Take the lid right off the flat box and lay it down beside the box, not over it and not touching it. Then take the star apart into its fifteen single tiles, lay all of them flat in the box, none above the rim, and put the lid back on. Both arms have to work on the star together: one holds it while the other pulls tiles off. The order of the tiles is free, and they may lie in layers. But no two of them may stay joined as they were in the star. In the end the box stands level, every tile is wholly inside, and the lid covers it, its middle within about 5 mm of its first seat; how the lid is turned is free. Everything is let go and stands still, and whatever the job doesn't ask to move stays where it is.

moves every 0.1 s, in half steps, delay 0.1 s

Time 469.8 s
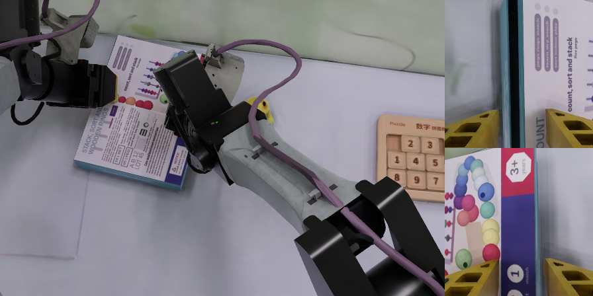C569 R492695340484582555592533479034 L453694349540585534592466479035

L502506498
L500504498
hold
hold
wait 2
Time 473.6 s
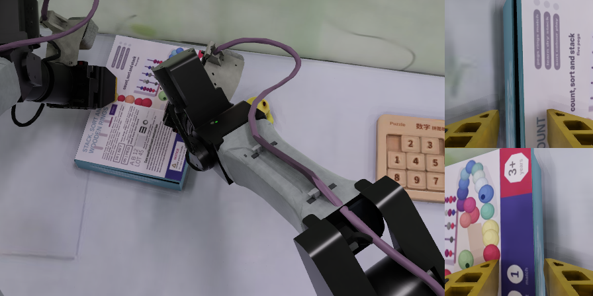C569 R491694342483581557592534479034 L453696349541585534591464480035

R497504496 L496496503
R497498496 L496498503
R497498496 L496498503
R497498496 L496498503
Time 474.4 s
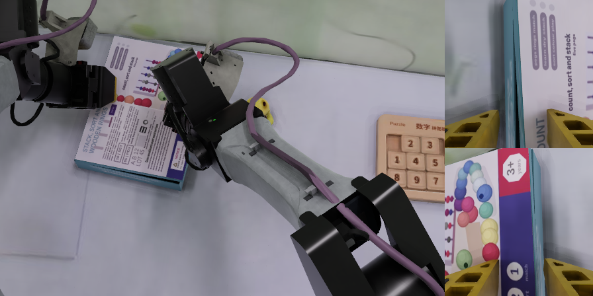C569 R491695342484581556592533478034 L453696349541585534591464480035

L498498502
L498498502
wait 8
L498498502
R497500496 L496498503
R495500497 L497500505
R495502497 L497500505
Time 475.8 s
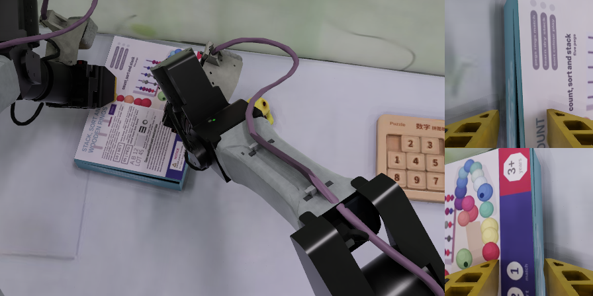C569 R491695341484582555592533478034 L452696349540585534592465480035

hold
R501498504
R501498504 L504500501
R501498504 L504500501
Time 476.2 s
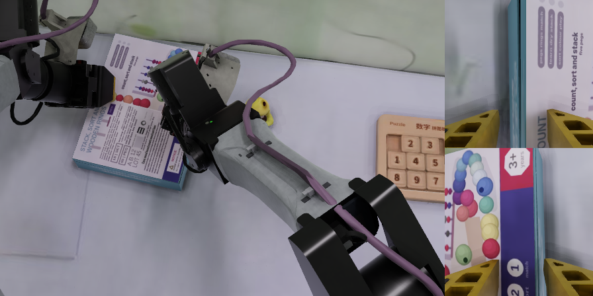C569 R490695340484582555592532479034 L452696349539586534592466480035

R501498504 L505500503
L504500501
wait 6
R500502502 L502502502
R502502500
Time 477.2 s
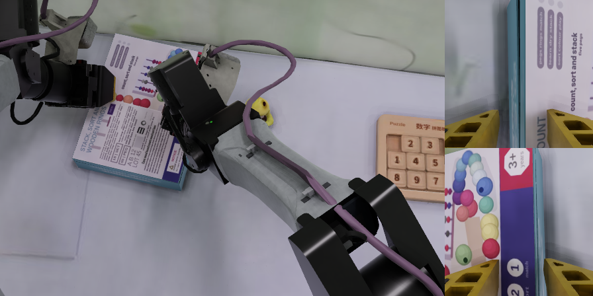C569 R490696340484582555592533478034 L452696350540585534592466480035

R502504500 L502504500
R502504500 L500506498
R502504500 L500506498
R502504500 L500504498
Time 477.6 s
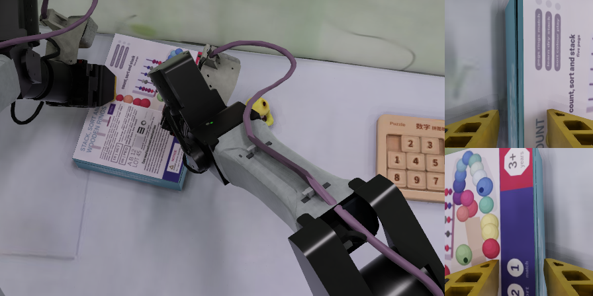C569 R490696340484582555592533478034 L453696350540585534591465479035

R502504500 L499506496
R502504500 L497504496
R502504500 L497504496
R502504500 L499504496
R502504500 L499504496
R502504500 L499504496
R502502500 L497502496
L497500496
R502498500 L497498496
R502496500 L499496496
R502494500 L499494496
R502494498 L499492496
R502492498 L497492496
R502494500 L497492496
R502494500 L497492496
R502494500 L499492496
R502492500 L499492496
R502494498 L499492496
R502494500 L497494496
R502492500 L497494496
R500492500 L499494496
R500492500 L499494496
R500492500 L499494496
R500492500 L497494496
R500492502 L500494498
R500492502 L500494500
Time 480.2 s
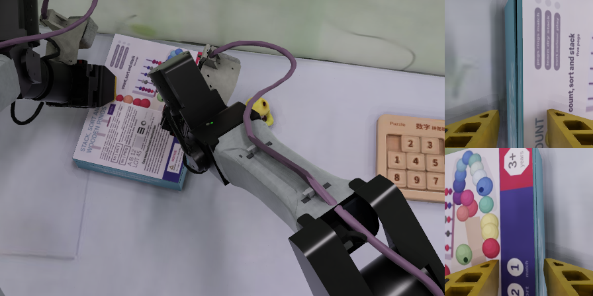C569 R490696340484582555592533478034 L453696349540585533591465480035

R501492504 L498494502
R499492504 L499494504
R499492504 L499494506
R499492506 L501494506
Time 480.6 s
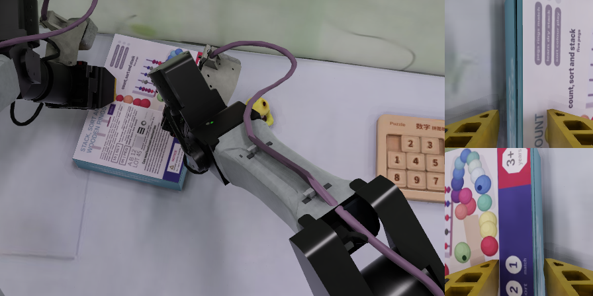C569 R490696340484583554592532478034 L452696349540586532591465480035

R499492506 L499494506
R497492507 L499494506
R499494504 L499494506
R499496504 L499494506
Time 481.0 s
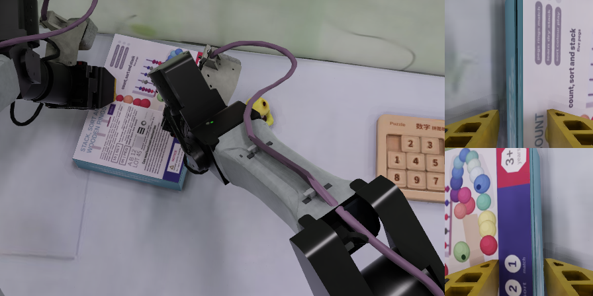C569 R491696340484583554592532478034 L452696349540586532591465480035

R499494504 L501494506
R499494504 L501494506
R499496504 L501494506
R499496504 L499498506
R499498504 L501498506
R499498506 L501498506
R497498507 L502498508
R497498507 L500498508
R498498509 L500498510
R498498509 L500498510
R498498509 L502498508
R498498509 L501502506
R498498509 L501502506
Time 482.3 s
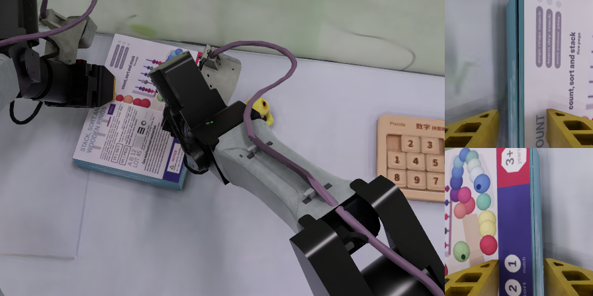C569 R491696340484583554592532478034 L452695349539586533592465480035

R496498509 L501502506
R495500507 L503502504
R497502505 L502504502
R500506502 L502506500
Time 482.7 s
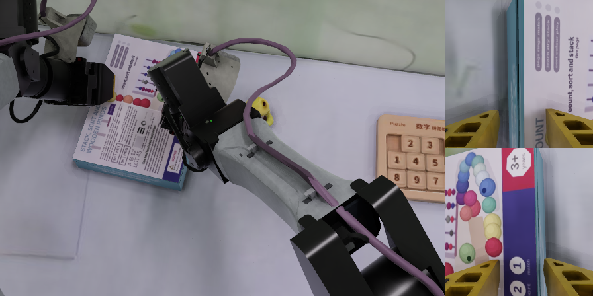C569 R490695340484582555592533478034 L452695350539585534592466480035

R500506502 L502506498
R500506502 L502506498
R500506500 L502506498
R500506500 L502506498
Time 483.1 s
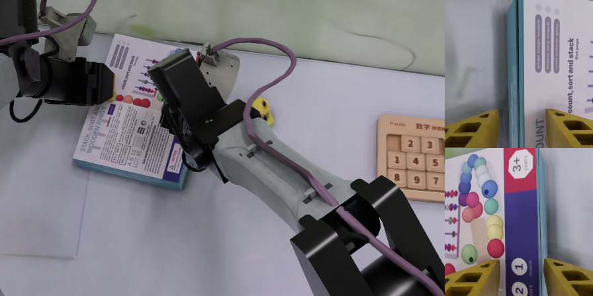C569 R490694341484582555592533479034 L452695350539585535592466480035

R502506500 L502506498
R502504500 L502504498
L502504498
hold
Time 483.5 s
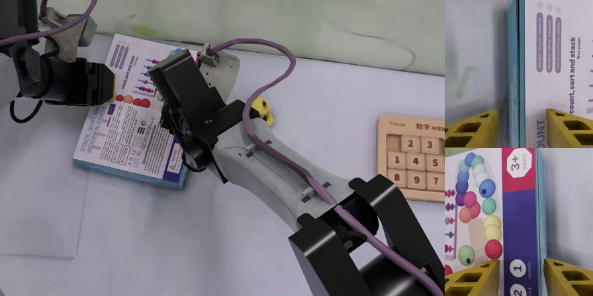C569 R490695341484582555592533478034 L452695350539585534592466480035

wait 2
R503502506 L503500504
R506500509 L503500507
R507500513 L504500511
R507498515 L502498512
R507500515 L502500508
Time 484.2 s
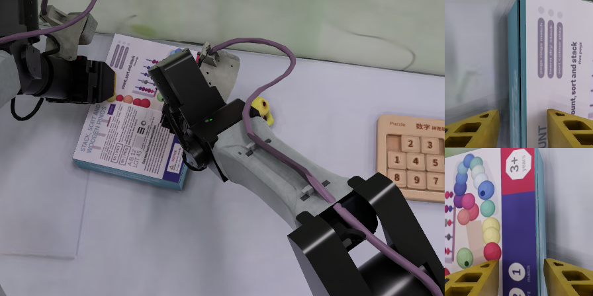C569 R491695342484582555592532478034 L452696352540585534592465479035

R505500513 L501502506
R502502508 L500504502
R499504504 L502506500
R500506502 L502504498
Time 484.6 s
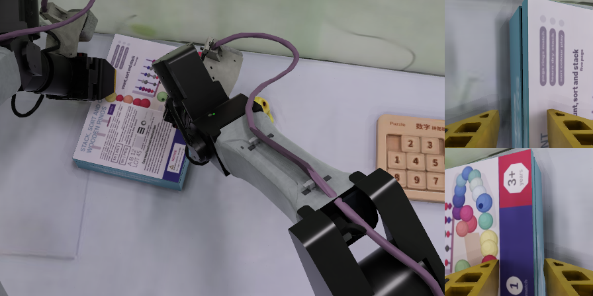C569 R491695343485582556592532478034 L452696353540585534591465479035

R500506500 L502504498
R500506500 L502504498
R500506498 L502504498
R500506498 L502504498
R502506498 L502504498
R502506498 L502504498
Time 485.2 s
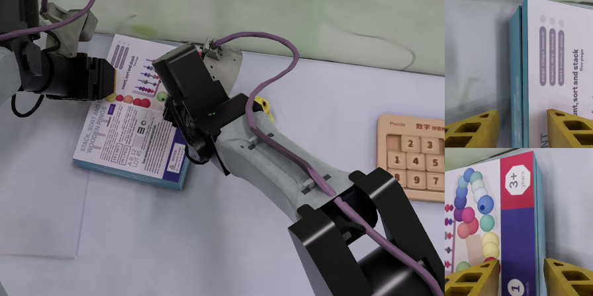C569 R491695344484581556592533479034 L452696353540585534591465479035

R501504496 L502504498
R501504496 L502504498
R501506496 L502504498
R501504496 L500504498
R501504496 L500504498
R501504496 L500504498
R502504498
R502504498
R501504496
R501504496
R501504496
R502504498
R502504498
R502504498
R501504496
R502504498
R502504498
R502504498
R502502498 L500500498
R504498497 L500496498
R509494513 L501494506
R511492524 L502490512
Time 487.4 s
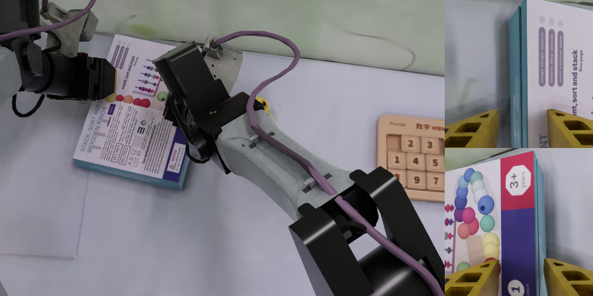C569 R491695344483582555592533479034 L452696353540585534591465480035

R511492526 L502490512
R512494530 L502492512
R510494529 L500492512
R510494531 L501492514
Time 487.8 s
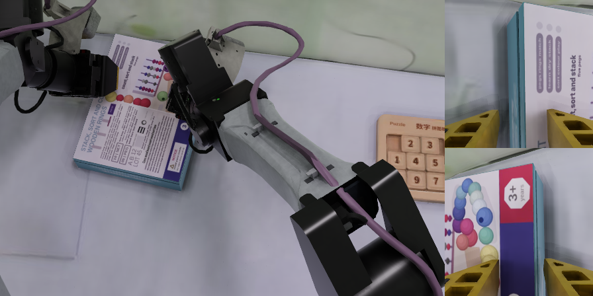C569 R492695347483583553592533479034 L453696354540585534591465479035

R510494531 L501492514
R509494527 L500492512
R509498523 L500496510
R508500519 L498500511
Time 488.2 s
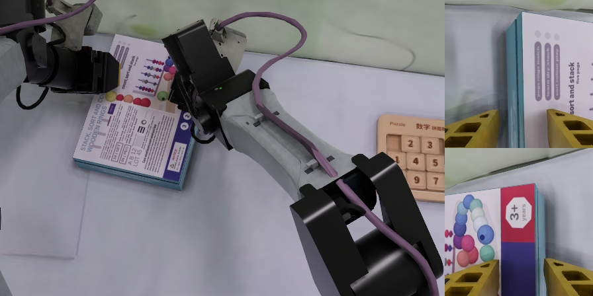C569 R492695350483583553592533479034 L454696355540585533591465479035

R507504515 L498502509
R507508513 L497504507
R506508511 L497504507
R506506511 L497504507
R506506511 L497504507
R508506511 L497504507
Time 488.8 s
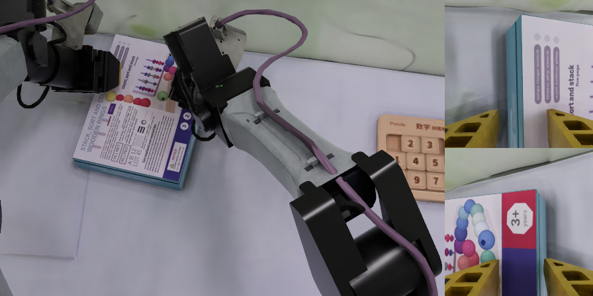C569 R492695351482583554592533479034 L454696356540585533591465480035

R508506509 L497504507
R508506509 L497504507
R508506509 L497504507
R507506507 L497504507
R507500505 L497502507
R509494502 L497502507
R508480498 L497504507
R509468494 L497504507
R509468494 L497502507
R509468494 L497502507
R509468496 L497502507
R509468496 L497504507
R509470496 L497502507
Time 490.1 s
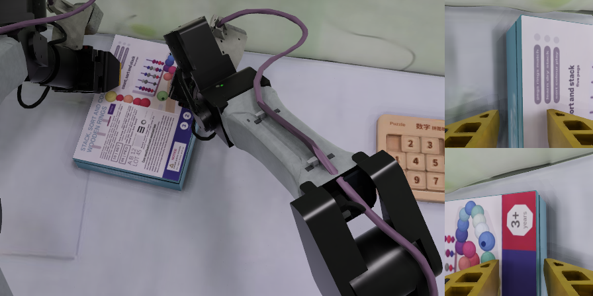C569 R493695351483583553592533479034 L454696356540585533591465480035

R506472499 L497502505
R499474504507502503500 L497502505
R494476509509502504500 L497502505
R490478512509500506500 L497502505
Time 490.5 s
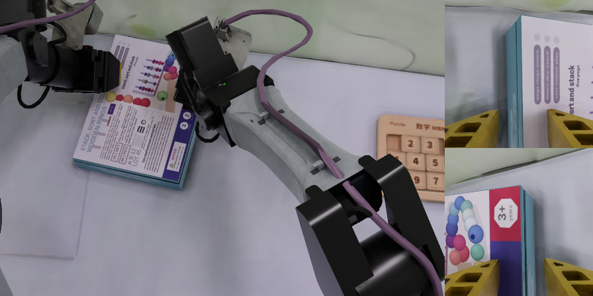C569 R495694349486584552593530478034 L454696356540585533591465480035

R490484510507500507500 L497502505
R490490510505500505500 L497502505
R491494508 L497502505
R493496505 L497502505
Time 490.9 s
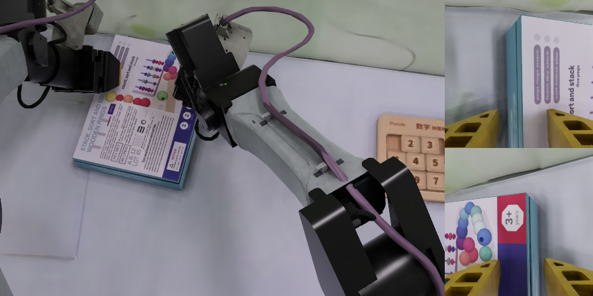C569 R495692350485583554592531478034 L454696356540585533591465480035

R494498503 L497502505
R494498503 L497502505
R496500501 L497502505
L497502505
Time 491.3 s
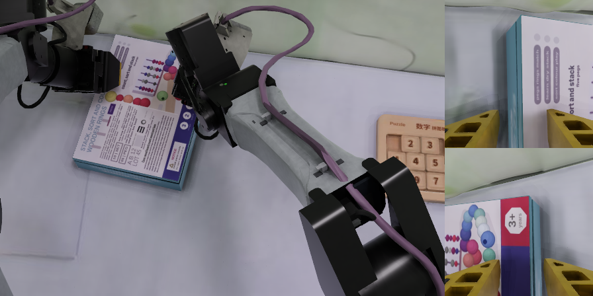C569 R494692351484582555592532478034 L454696356540585533591465480035

L497502505
R493498483 L496482503
R490496467 L496464501
R494496469 L496462499
R490498461 L493462487
R491500465 L494462479
R495506464 L493462473
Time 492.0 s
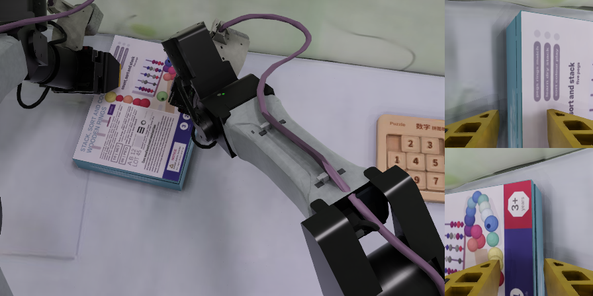C569 R493691346483582554592533479034 L454696354540586532592465481035

R496504470 L492462469
R499502476 L491462475506500499500
R500502480 L490460482508500500500
R502502479 L491460483508500500500
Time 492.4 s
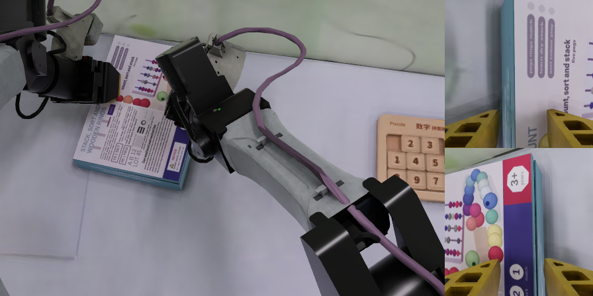C569 R492692342482582554592534479034 L454696350540587530592464481035

R503502485 L493460487508500500500
R502506489 L497464494510500500500
R499510496 L498468498510500500500
R499510496 L496468501510500500500
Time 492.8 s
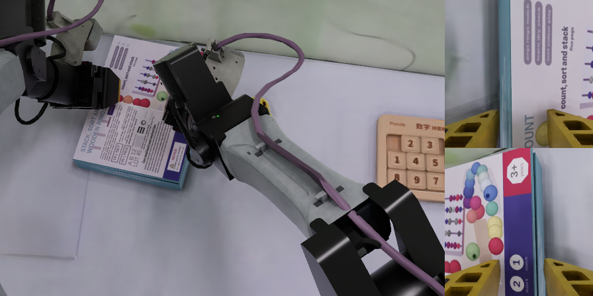C569 R491692341482582554592534479034 L454696348540587530592464481035

R501510494 L494468501510500500500
R503512493 L494468501508500500500
R505512495 L494468501508500500500
R505512495 L494468501508500500500
R505512495 L494468501508500500500
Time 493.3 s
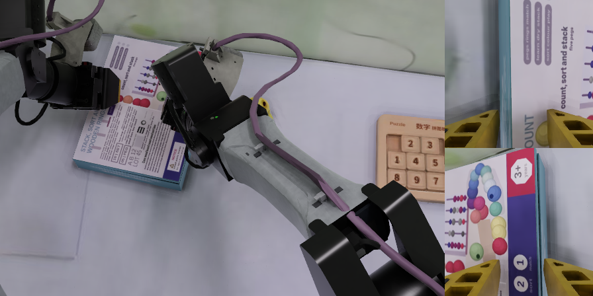C569 R491691341482582555591535479034 L454696348540587530592465481035

R505512495 L494468501508500498500
R505512495 L496472503508500498500
R503510495 L500482502
R502508498 L500494500
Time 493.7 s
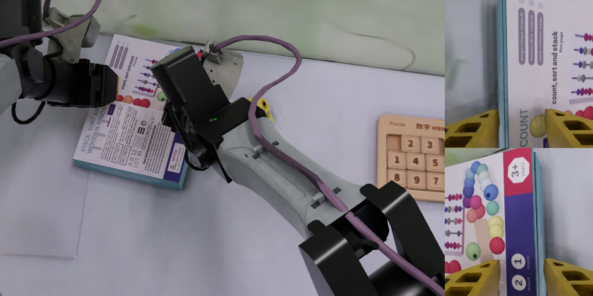C569 R491692340484582555592533478034 L454692348539586533592466480035

R500506498
R500506498
R500504500
R500504500
R500504500
R500504500
R500504500
R500504500
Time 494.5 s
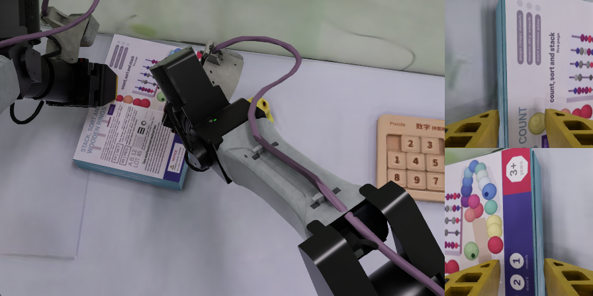C569 R491692340484582555592533478034 L454692348540585534592465480035

R500504500
R500504500
R500504500
hold
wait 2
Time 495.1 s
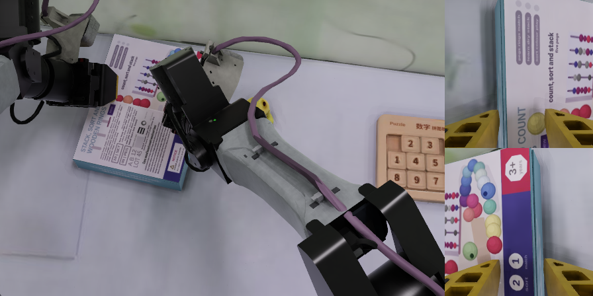C569 R491693340484582555592532478034 L454692348540585534591465480035

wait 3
R494500499 L504504499
R488502500 L507506497
R488502500 L507504497
R488498502 L508502498
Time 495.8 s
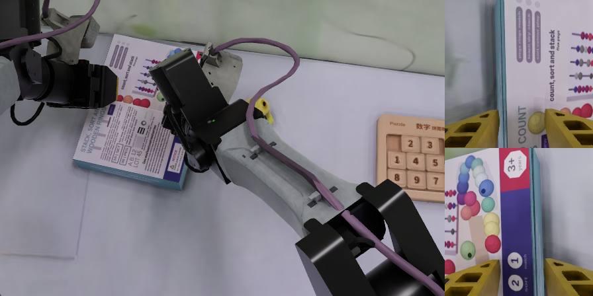C569 R491694339484583554592532478034 L454693347540585533591465480035

R493492505 L507496503
R496488509 L505496505
R496486509 L505496503
R496486509 L505496503
